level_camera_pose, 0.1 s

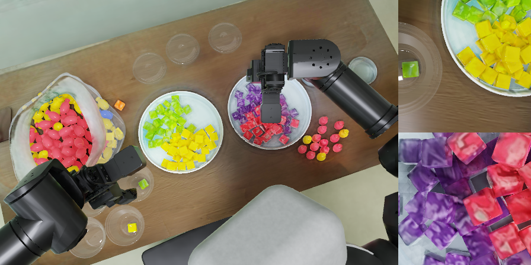R 168 1076 415, 0 97 26, -100 0 0, 19. L -170 983 109, 27 95 15, 49 0 -87, 35. Camera 1105, 0 97 23, 100 0 0
R542769354500597526400500500019 L458746277527595515549500413035

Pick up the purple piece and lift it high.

R542767354500597526400500500014 L458746277527595515548500412036
